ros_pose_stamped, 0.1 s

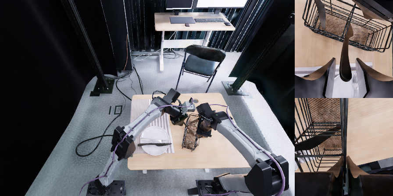R 258 -245 121, 23 -8 -97, -35 -94 0, 5. L 324 -134 182, -9 -76 -64, -99 2 12, 36. Camera -42 60 878, 62 1 -78, 0 -100 -2
right_pose: {position: {x: 0.2584, y: -0.2448, z: 0.1210}, orientation: {x: 0.976, y: -0.179, z: 0.120, w: 0.021}}
right_gripper: {position: 0.0045}
left_pose: {position: {x: 0.3240, y: -0.1338, z: 0.1824}, orientation: {x: 0.652, y: -0.629, z: 0.254, w: 0.338}}
left_gripper: {position: 0.0363}

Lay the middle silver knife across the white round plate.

right_gripper: {position: 0.0000}
left_pose: {position: {x: 0.3242, y: -0.1344, z: 0.1872}, orientation: {x: 0.650, y: -0.629, z: 0.258, w: 0.339}}
left_gripper: {position: 0.0371}
